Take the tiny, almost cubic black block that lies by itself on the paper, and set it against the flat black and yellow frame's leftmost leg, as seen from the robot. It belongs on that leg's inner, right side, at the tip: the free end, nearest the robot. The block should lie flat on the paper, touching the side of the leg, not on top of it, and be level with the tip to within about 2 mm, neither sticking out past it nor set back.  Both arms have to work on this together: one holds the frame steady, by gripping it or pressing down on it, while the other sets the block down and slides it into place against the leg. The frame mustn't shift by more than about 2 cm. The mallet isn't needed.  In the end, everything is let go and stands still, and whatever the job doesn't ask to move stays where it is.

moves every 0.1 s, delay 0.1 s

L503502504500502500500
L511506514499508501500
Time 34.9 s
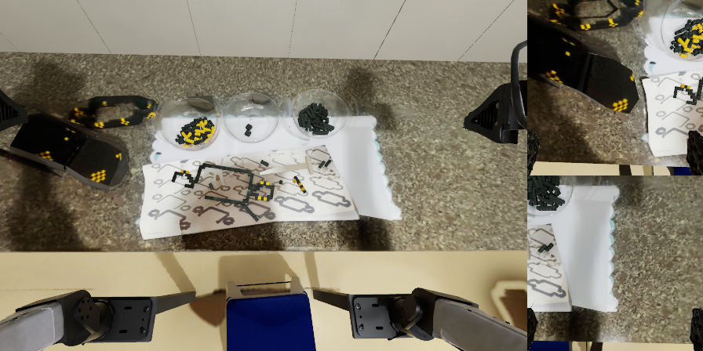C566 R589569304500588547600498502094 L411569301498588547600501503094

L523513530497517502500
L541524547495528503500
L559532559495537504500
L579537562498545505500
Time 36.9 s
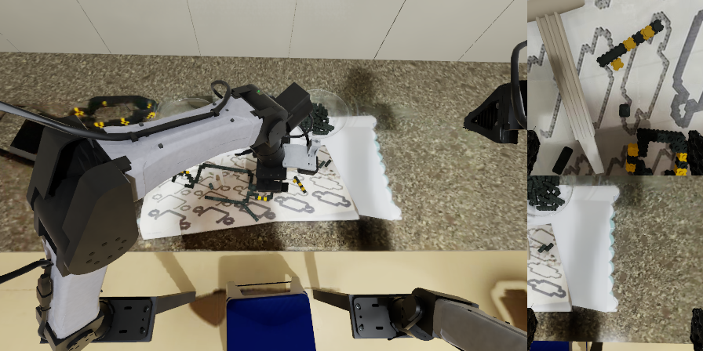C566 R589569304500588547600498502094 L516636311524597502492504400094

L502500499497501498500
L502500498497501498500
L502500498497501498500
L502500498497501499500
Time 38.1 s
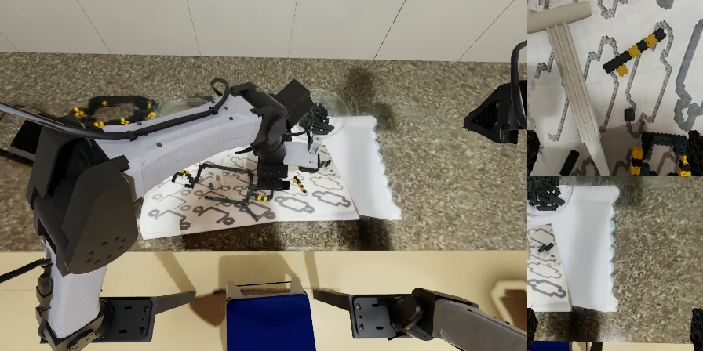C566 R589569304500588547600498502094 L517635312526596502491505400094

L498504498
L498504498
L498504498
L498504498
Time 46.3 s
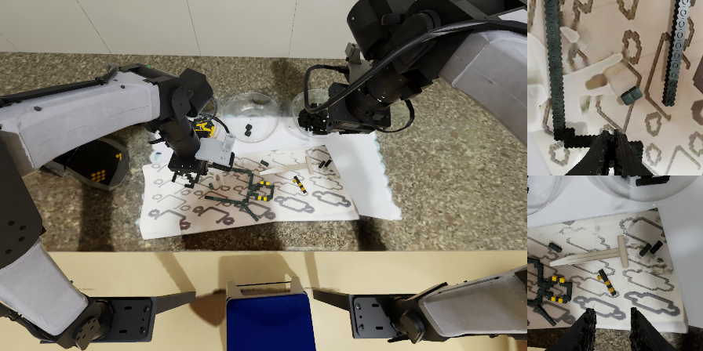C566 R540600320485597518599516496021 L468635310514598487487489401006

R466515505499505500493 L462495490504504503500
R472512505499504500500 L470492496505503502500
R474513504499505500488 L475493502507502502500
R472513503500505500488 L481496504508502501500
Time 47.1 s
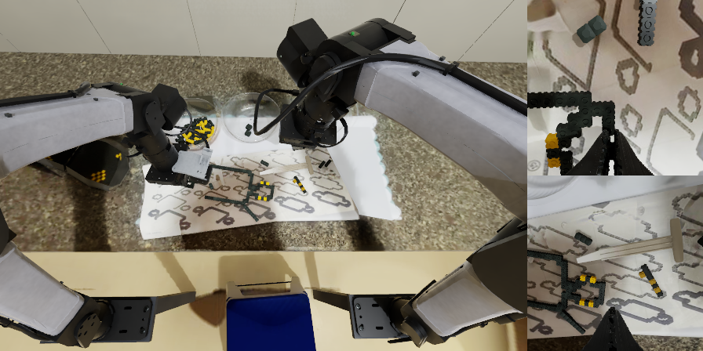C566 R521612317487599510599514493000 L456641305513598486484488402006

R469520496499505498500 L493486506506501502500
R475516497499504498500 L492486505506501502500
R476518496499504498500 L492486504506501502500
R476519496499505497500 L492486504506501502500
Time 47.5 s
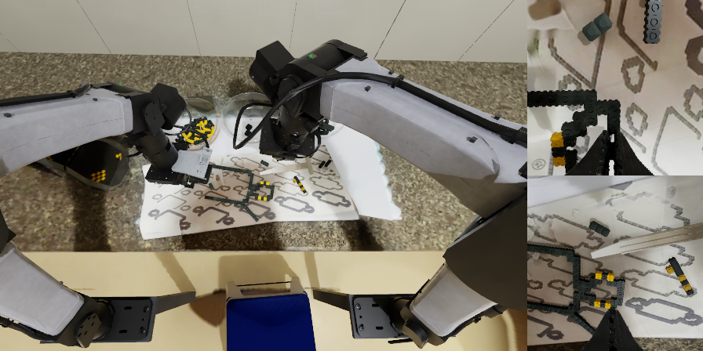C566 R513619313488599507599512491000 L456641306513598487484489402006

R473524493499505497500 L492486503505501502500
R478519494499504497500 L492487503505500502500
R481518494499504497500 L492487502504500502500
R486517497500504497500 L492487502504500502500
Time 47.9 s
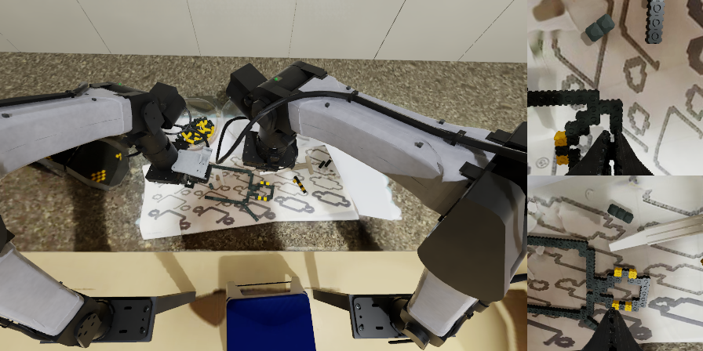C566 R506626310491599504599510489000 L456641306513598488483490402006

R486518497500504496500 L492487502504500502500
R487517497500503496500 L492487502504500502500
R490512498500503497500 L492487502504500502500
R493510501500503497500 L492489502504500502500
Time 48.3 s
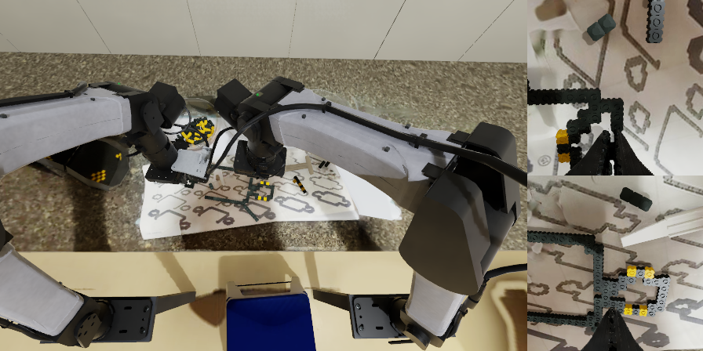C566 R502632307493600502599507487000 L456640307513598489483491402006

R495508503501503497500 L493493500
R495509502501502497500 L495499497
R496510500500501497500 L497502496
R496510500500501497500 L497501496
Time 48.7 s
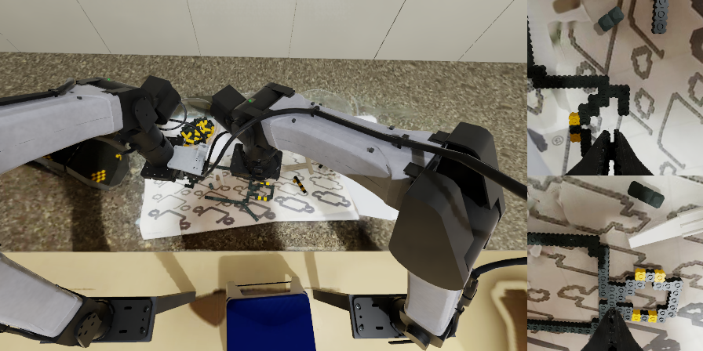C566 R501634307494600501599506485000 L455637308513599493483495401006

R497510500500501496500 L498501497
R497509500500501496500 L498501496
R497506501500501497500 L498501496
R498503502 L498501497
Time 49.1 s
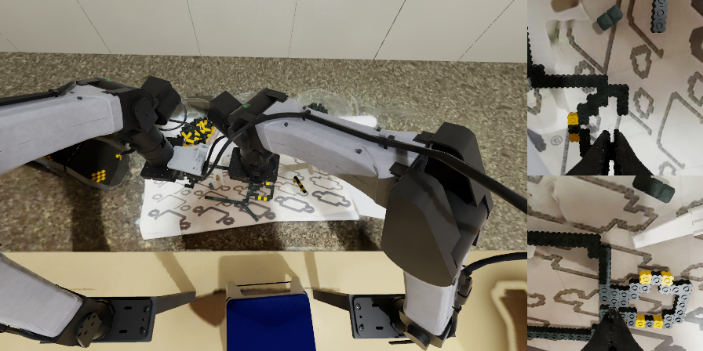C566 R500637306495600500599505485000 L455637308513599493483495402006

R499501503 L498501497
R499501503 L498501497
R499501503 L498501497
R499501503 L498501497
R499501503 L498501497
R500501502 L498501497
L498500497
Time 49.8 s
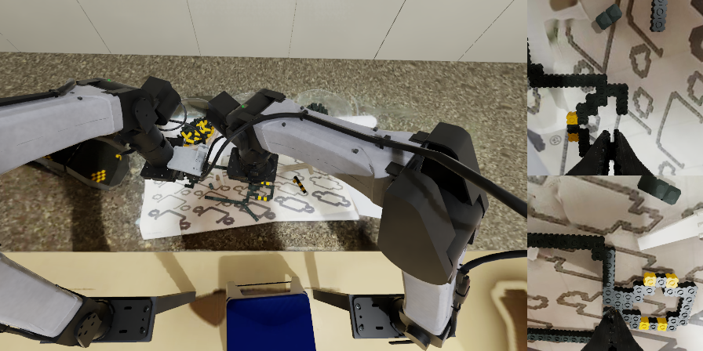C566 R499637307495600500599505485000 L455637308512599493483495402006

L499500497
L499500498
L499500498
L499500498
L499500498
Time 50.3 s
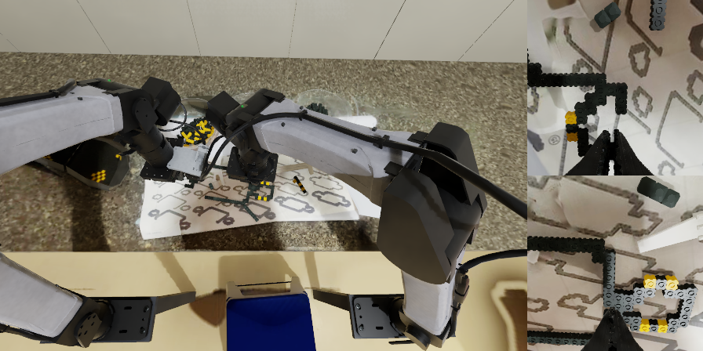C566 R499637307496600501599504484000 L455638308512599493483495402006

L499500498
L499500498
R502500498 L499500498
R502500498
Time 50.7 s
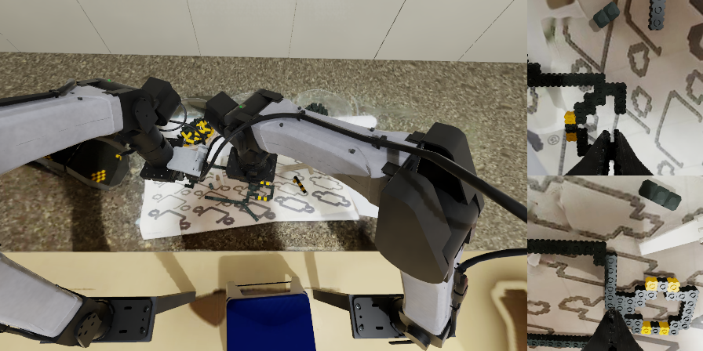C566 R499637307496600502599504484000 L455638307512599492483494402006

R502500498
R501500498
R501500498
R502500498
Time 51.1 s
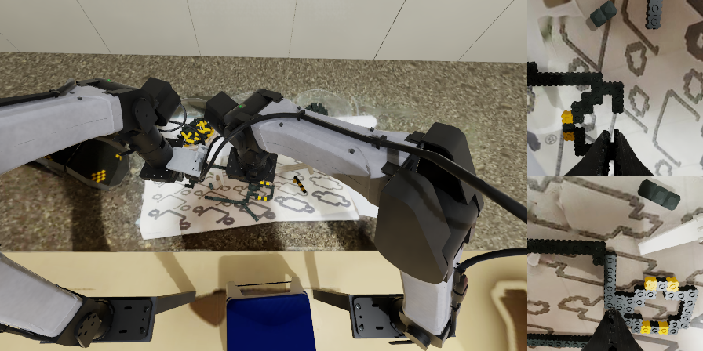C566 R499637307496600501599504484000 L454638307512599492483494402006

R502501498
R502501498
R502504497 L500502500
R502508496498500498500 L499505500501500500500
R502511496498501497500 L499507500
R502514495497501497500 L499508502503500499500
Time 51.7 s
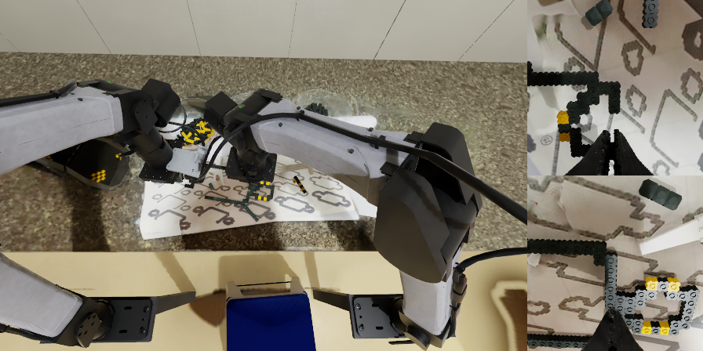C566 R499638307497600501599503484000 L454638306511599491483492402006

R502513495497501497500 L500507507505500499500
R501511496 L501507510507500498500
R501510496498501498500 L502506513508500498500
R500510497 L503505513508500498500
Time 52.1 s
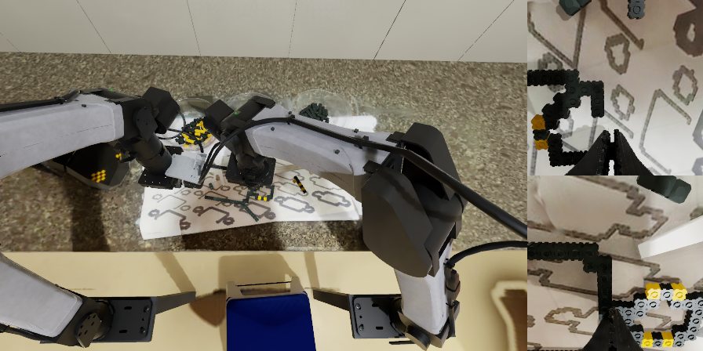C566 R499642306500600499599500483000 L453641304511599489484491402006

R500509497 L503503514507500498500
R500506498 L503503513507500498500
R500506498 L502504513508500498500
R500506498 L502506511507500498500
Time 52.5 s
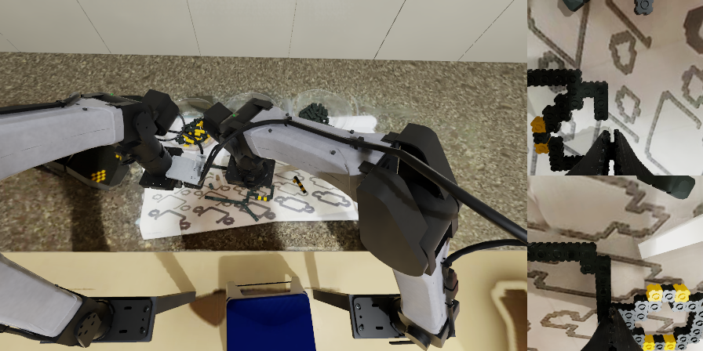C566 R499643306501600498598499483000 L452643304511599491484493402006

R500506498 L502506512508500498500
R500506498 L503503514508500498500
R500505499 L503502514507500498500
R500505499 L503502513506500498500
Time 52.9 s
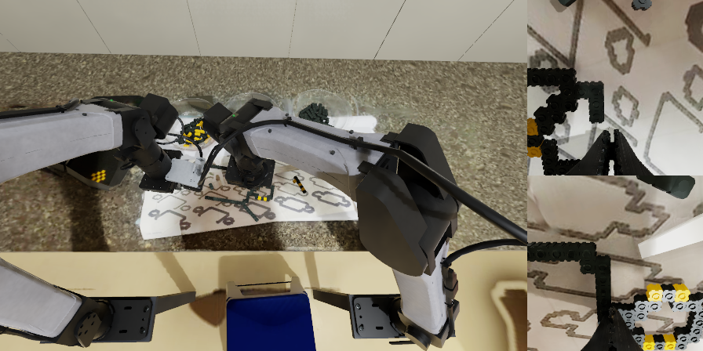C566 R499643306501600498598499483000 L452644304512599493484495401006

R501505499 L503502513506500498500
R501505499 L503502512506500498500
R500505499 L504502512505500498500
R500504499 L504502512505500498500
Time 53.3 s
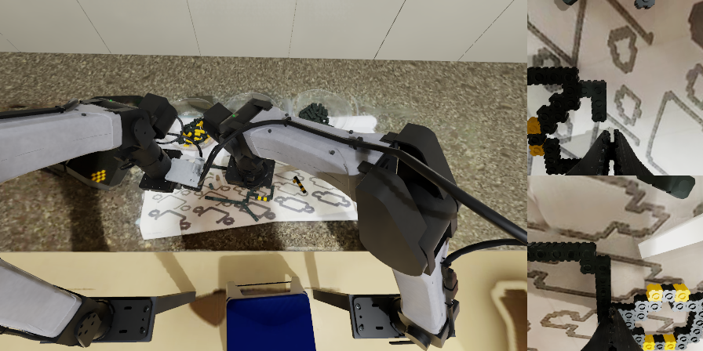C566 R499643306501600498598499483000 L452644304512599494484496401006

R500505499 L504502512505500499500
R500505499 L504502512505499499500
R500504499 L503501512505499499500
R501504499 L504502511505499499500
R500504499 L504502511505499499500
R500504499 L503502511505499499500
R501504499 L503501511505500499500
R501504499 L503501511505500499500
R501504498 L503502511505499499500
R502504498499500499500 L503502511504499499500
R502504498 L503502511504499499500
R502504498 L503501511504499499500
R502504498 L503501511505500499500
R502504498 L502502512505500498500
R502504498 L501502512505500498500
R502504498 L500502512505500498500
R502504498 L500502512505500499500
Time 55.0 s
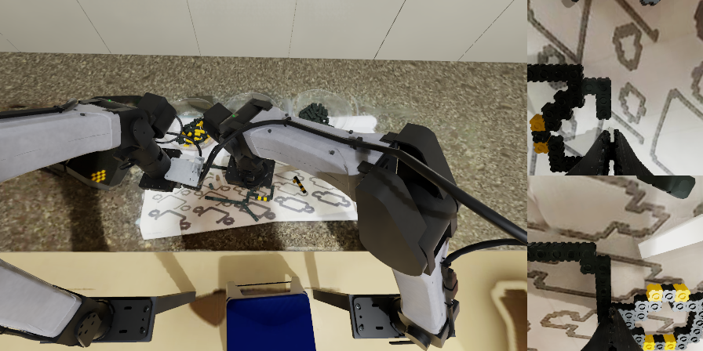C566 R499643306501600498598499483000 L451644305512599495484497401006

R502504498 L500502511505500499500
R502504498 L500502511505500499500
R502504498 L499502512505500499500
R502504498 L499502511505500499500
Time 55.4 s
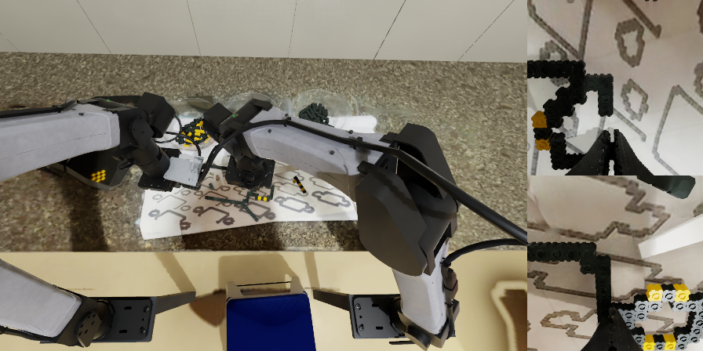C566 R499643306501600498598499483000 L451644305512599495483497401006

R502504498 L499502511505500499500
R502504498 L500501511505499499500
R502503498 L500501511505499499500
R502503498 L500501511505499499500
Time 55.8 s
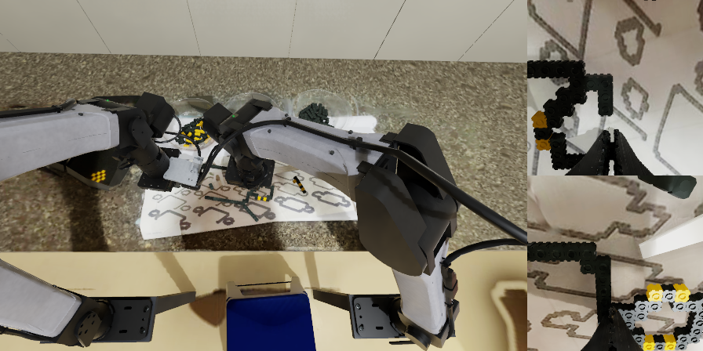C566 R499643306501600498598499483000 L451644305512599495483498402006

R502503498 L500501511505499499500
R502503498 L500501511505499499500
R502503498 L500501511505499499500
R502503498 L500501511504499499500
R502503498 L500501509504499499500
R502503498 L500501507
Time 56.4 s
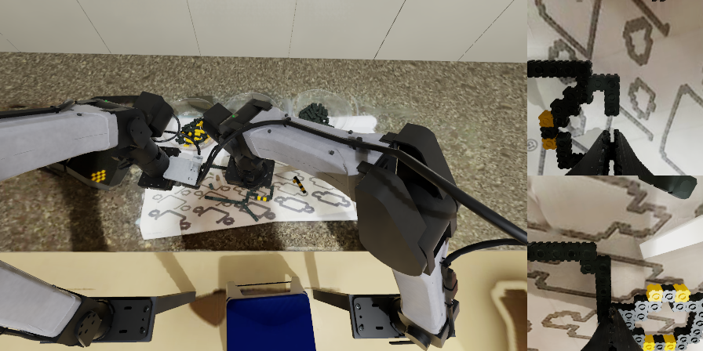C566 R499643306501600498598499482000 L451644306513599497483499401006

R502503498 L500501506
R503503498 L499501505
R503503498 L499501505
R502503498 L499501505
R503503498 L500501505
R503503498 L500501505
R503503498 L500501505
R503503498 L500501505
R502503498 L500501505
R503503498 L500501504
R503503498 L500501504
R503503498 L500501505
R503503498 L501501506503500500500
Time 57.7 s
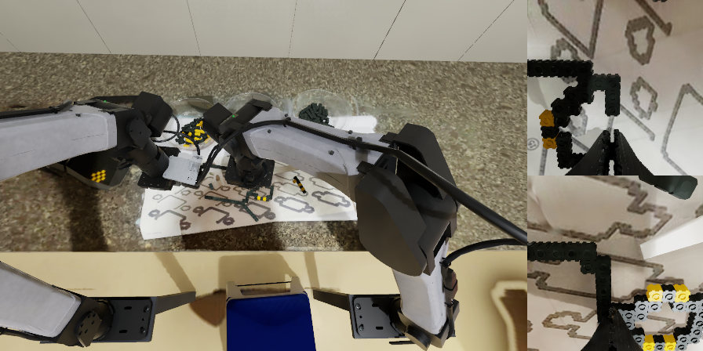C566 R499644306501600499598499482000 L451644307514599498483500401006

R503503498 L501500507503500500500
R503503498 L501500508504500500500
R503503498 L501500508504500500500
R503503498 L501500508504500500500
R503503498 L501500508504500500500
R503503498 L501500508503500500500
R503503498 L501500508503500500500
R503503498 L501500508503500500500
R503503498 L501500508503500500500
R503503498 L501500507503500500500
R503503497 L501500507
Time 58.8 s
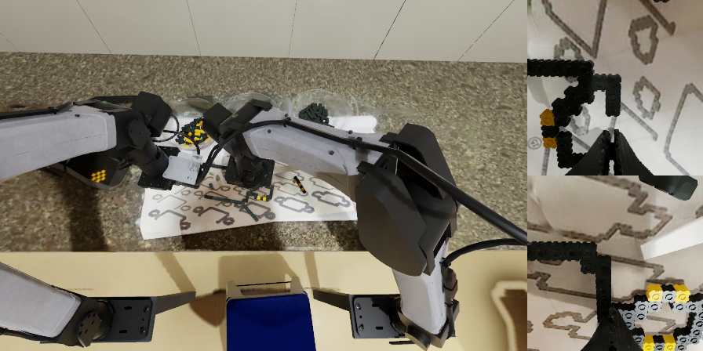C566 R499644306501600499598499482000 L451644308514599499484502401006

R503503497 L500500504
R503503497 L499501495
R503503497 L499501492496501501500
R503503497 L499501491496501501500
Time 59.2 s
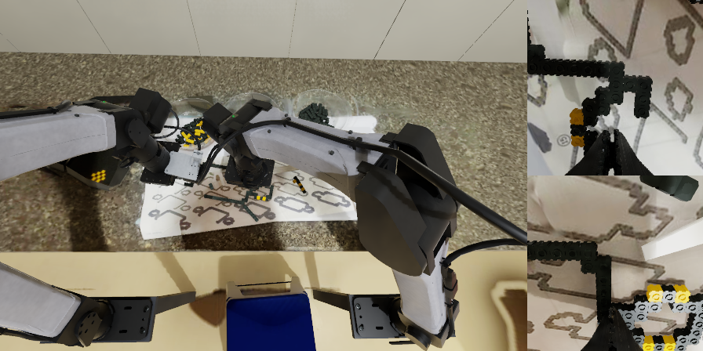C566 R499644306501600499598499482000 L452644312515599506484508402006

R503503497 L499501490496501501500
R503503497 L498501490495500501500
R503503497 L498501489495500501500
R503503497 L498501489495500501500
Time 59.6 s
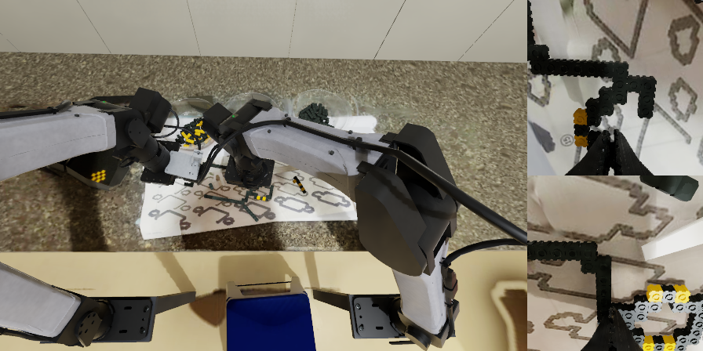C566 R499644306501600499598499482000 L452644312515599506484509402006

R503503497 L498501489495500501500
R503503497 L498501489495500501500
R503503497 L498501489495500501500
R503503497 L498501489495500501500
R503503497 L498501489495500501500
R503503497 L499501489495500501500
R503503497 L499501489495500501500
R503503497 L498501489495500501500
R503503497 L498501490494501501500
R503503497 L497502490493501502500
R503503497 L496502490492501502500
R503503497 L496502491491501502500
R503503497 L496502494492501502500
R504503497 L496503494493501502500
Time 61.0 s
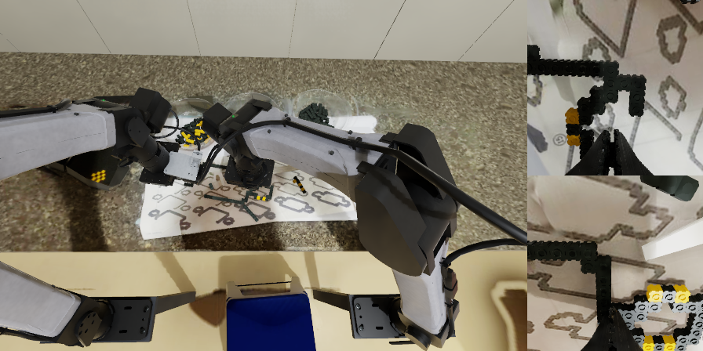C566 R499644306501600499598499482000 L452644311515599503483506402006

R504503497 L496503494495500502500
R504503497 L496503494495500502500
R503503497 L497503495495500502500
R504503497 L497503495495500502500
R503503497 L497503495495500501500
R504503497 L497503495495500501500
R504503497 L497503495495500502500
R503503497 L497503495495500502500
R504503497 L497503495495500502500
R504503497 L497503495495500502500
R503503497 L497503495495500502500
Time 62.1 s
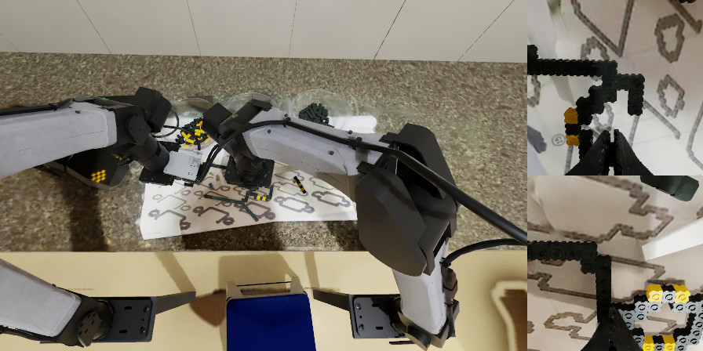C566 R499644306501600499598499482000 L451644311515599502483505402006

R503503497 L497503495496500501500
R504503497 L497503495497500501500
R504503497 L497503496
R504503497 L497502496
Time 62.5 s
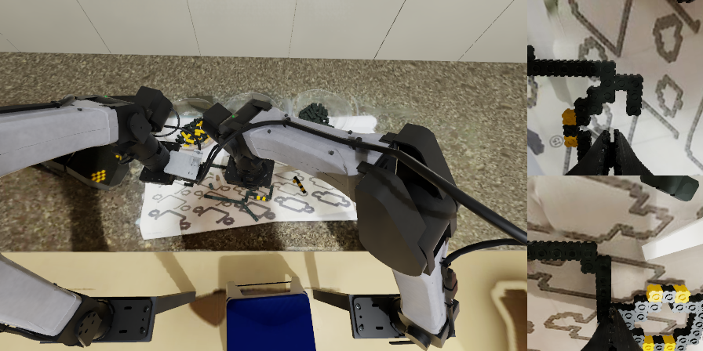C566 R499644306501600499598499482000 L451644310515599500482503402006

R504503497 L498502495499500501500
R504503497 L499502495501500500500
R504503497 L499502495
R504503497 L498502495
R504503497 L499501497
R504503497 L499501497
R504503497 L499501497
R504503497 L499501497
R504503497 L499501497
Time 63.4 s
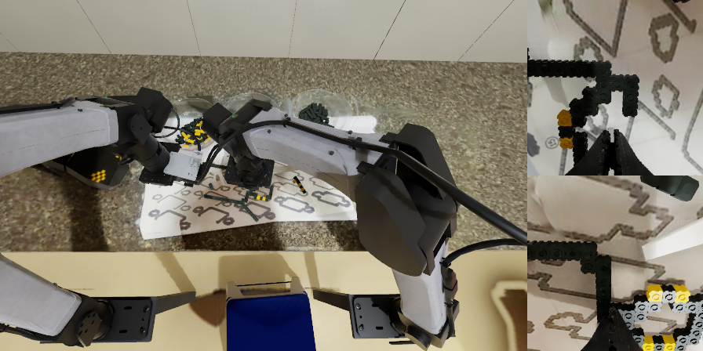C566 R499644306501600499598499482000 L451644310515599500482502402006

R504503497 L499501497
R504503497 L499501497
R504503497 L499501497
R504503497 L499501498
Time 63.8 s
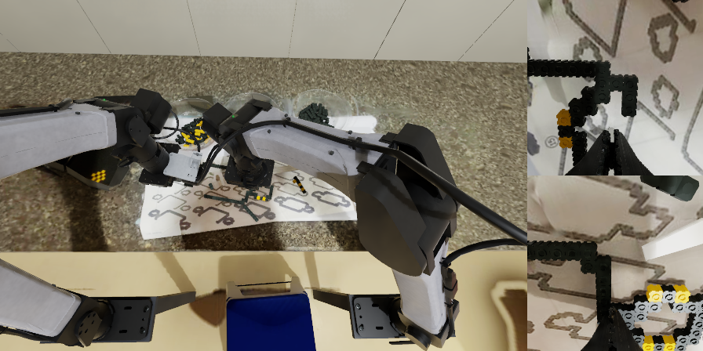C566 R499644306501600499598499482000 L451644310515599501482504402006

R504503497 L499501498
R504503497 L499501498
R504503497 L499500497
R504503497 L499500497
R504503497 L499500497
R504503497 L499500497
R504503497 L499500497
R504503497 L499500497
R504503497 L499500498
R504503497 L499500498
R504503497 L499500498
R504503497 L499500498
R504503497 L499500498
R504503497
R504503497
R504503497
R504503497
R504503497
R504503497 L499500499500500500514
R504503497 L499500500500500500509
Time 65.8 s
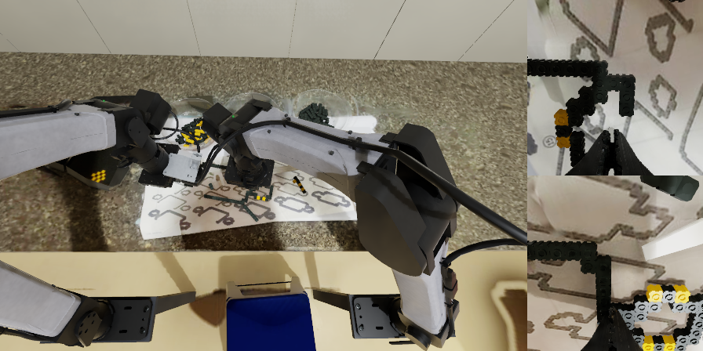C566 R499644306501600499598499482000 L451644309515599501482504402008

R504503497 L503497501501500498500
R504503497 L507494504502500496500
R504503497 L510488505503500494500
R505503496498500498500 L513481506505500491500
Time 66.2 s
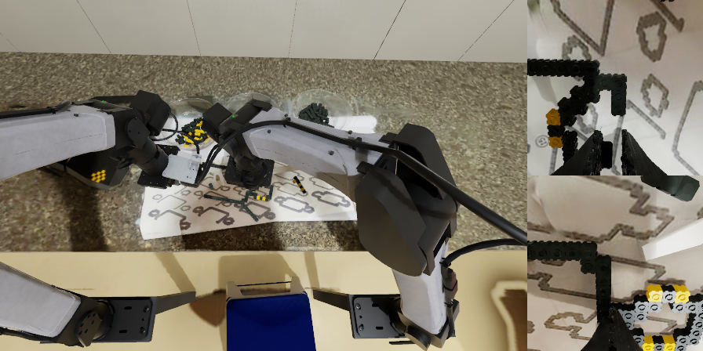C566 R499644306501600499598499482000 L451644308515599500482503402015

R504495497499500499500 L513473509508501491500
R504487497500500500500 L514466514511501490500
R504472497502500502500 L509463516508501489500
R504457497503500504500 L502463514504501487500
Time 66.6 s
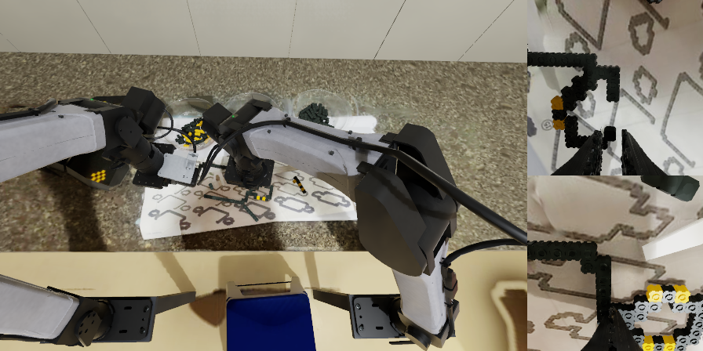C566 R499643306501600499598499482000 L450640307515599503483506402015

R509441492504500505500 L497461514498502485500
R513427488504500505500 L497456514496503482500
R515422487505500506500 L499456512496504481536
R516426486504500505500 L500462506494505482536
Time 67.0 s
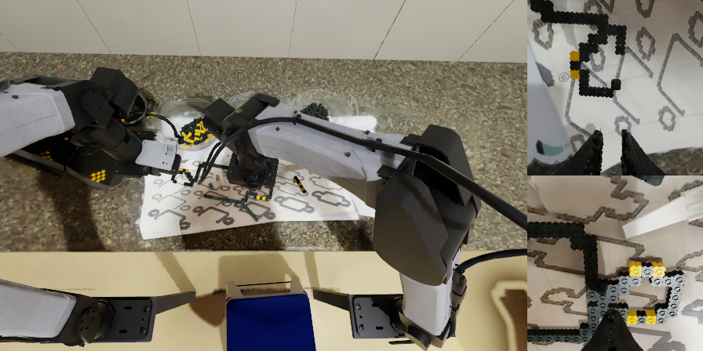C566 R501636304500600499598500482000 L442630310520598501487503401023

R514448488502500503540 L508476502494505485519
R511467490500500500540 L515486503497505487500
R508479494500500500535 L519492505499504488500
R506481496500500500511 L519493509501503489500
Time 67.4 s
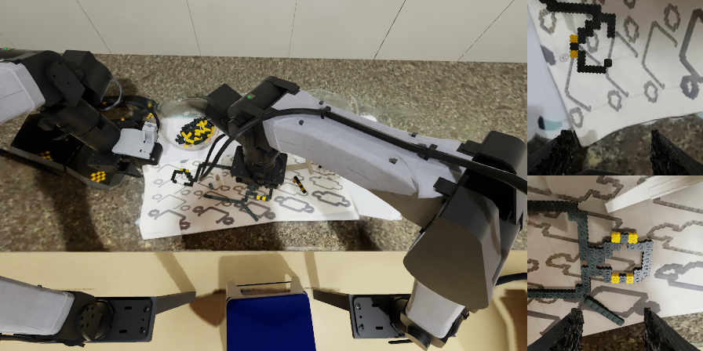C566 R504627301500600500598500482041 L438624308525597494486497401050

R504481497501500501506 L519494512503502489500
R503481498 L519494514504502490500
R502481499 L518494515504502490500
R502481499 L518494515504502490500
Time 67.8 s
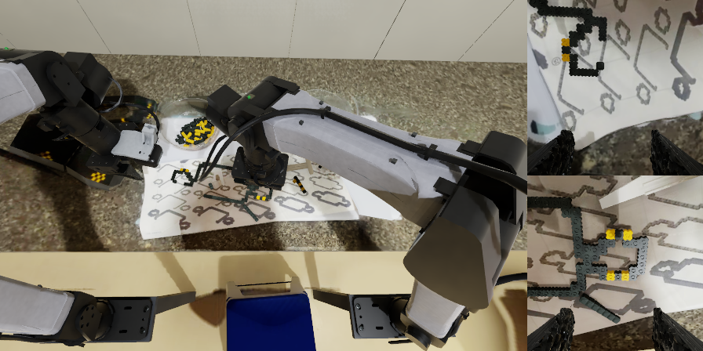C566 R504627301501600499598499482049 L438624307525596492485496401050

R502481499 L518494515504502490500
R502481499 L518494515504502490500
R501481500 L518494515504501490500
R500482501502500503500 L518494515504501490500
R498482503503500504500 L518494515504501490500
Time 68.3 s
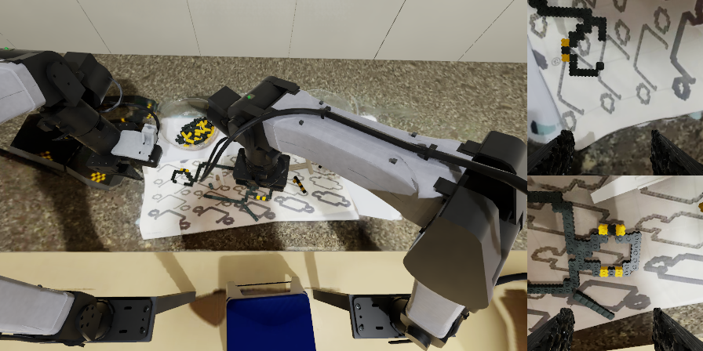C566 R506627300503600497598497482050 L438624307525596492484496401050

R497482504504500504500 L518494515504501490500
R496482504504500504500 L518494515504501490500
R496482504504500504500 L516494514504501491500
R496482504504500504500 L514495511504501492500
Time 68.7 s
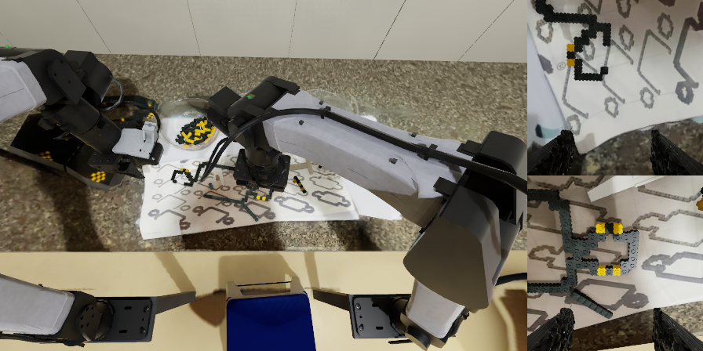C566 R506627299503600497598496482050 L440623308528596492485496401050

R496482504504500504500 L511496508503501494500
R496482505504500505500 L509497507503501495500
R496484504504500504500 L508498508503501496500
R497489503502500503500 L507498508503501496500
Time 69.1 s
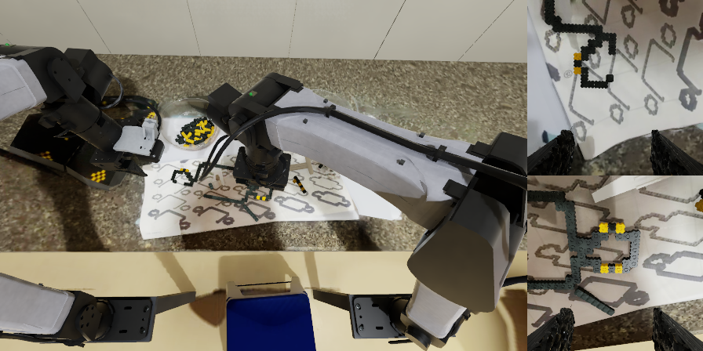C566 R505625300501600498598499482050 L441623309531595493484497401050

R498495502 L507498507503501497500
R499498502 L507498507503501497500
R499498502 L507498507503501497500
R499498502 L507498507503501497500
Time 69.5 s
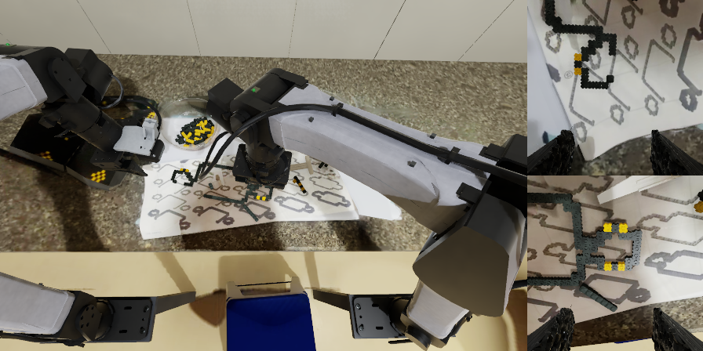C566 R505623300500600499598500482050 L441623309531595493484497401050

R499498502 L507498507503501497500
R499498502 L507498507503501497500
R499498502 L506498507503501497500
R499498502 L504499506503500498500
R499498502 L502499504
R499498502 L502500503
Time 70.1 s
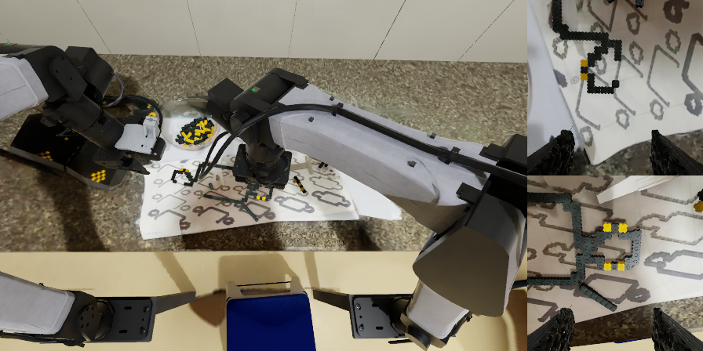C566 R505623300500600499598500482050 L442622310533594494483499401050

R499499502 L501500502
L501500502
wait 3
R495505504500499501481 L506507499501500501495
R491511507500499500481 L511514497501500503495
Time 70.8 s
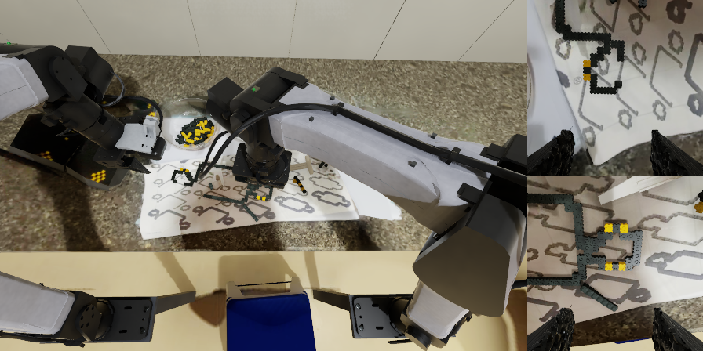C566 R505623300500600500598500482045 L443622311533594495483500401050

R486520511500499500471 L517524493501501506494
R484530512498499499481 L516530490500499509494
R486538511497499497490 L511528493501498510494
R489539509497499498487 L503526498502496509494
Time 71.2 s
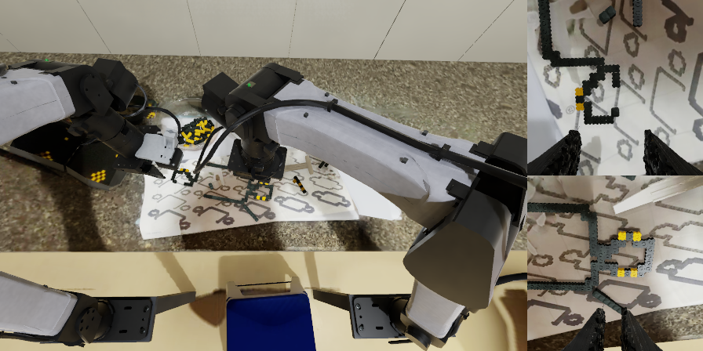C566 R502624303499600501598501482013 L450628308531595493478500402041

R491533508498499499487 L497524500502495507494
R491529507 L494523500501495506494
R492528505 L495521499500496505494
R493528504 L495518499500497505494
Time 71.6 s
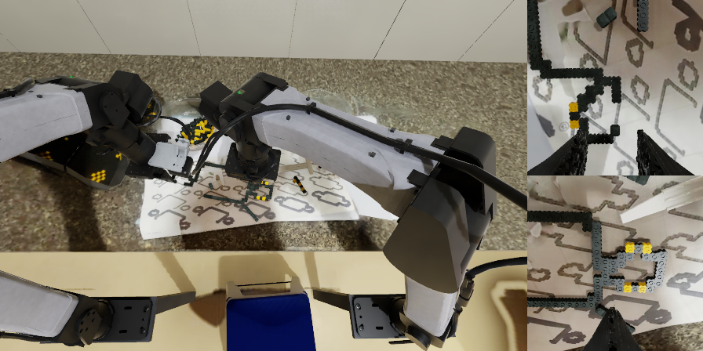C566 R501629304500600500598500482000 L452634308528596495479501402032

R495528503 L494517498500497505494
R496529502 L493516497500497505494
R498530501497499498500 L493517497499497505494
R499533499497499498500 L493517497499497505494
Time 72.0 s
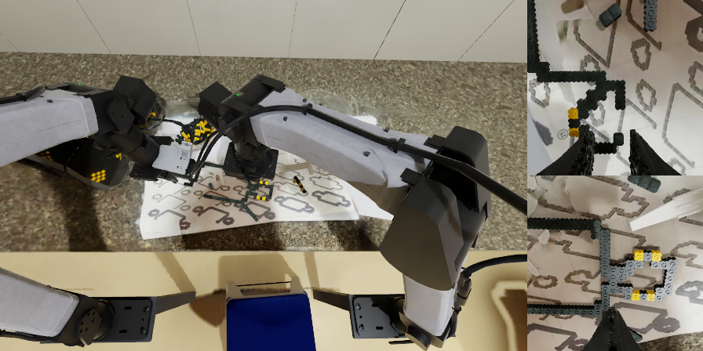C566 R499630306498600501598502482000 L453637308528596496480502402023

R500532498497499497500 L493516497499498505495
R501530498497499497500 L492512496499498505500
R502528498496499497500 L492510496499498505500
R502528497496499497500 L492508496499498504500
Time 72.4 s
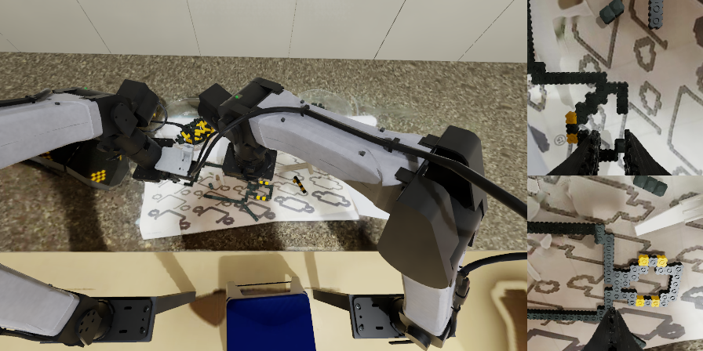C566 R499631306498600501598502482000 L453639309528596497480502402018

R502528497496499497500 L492508495499498505500
R502527496496499497500 L492508494498498505500
R502527497496499497500 L492508494498498505500
R502527496496499497500 L492508494498498505500
R502527497496499497500 L492508494498498504500
R502527496496499497500 L492508494498498504500
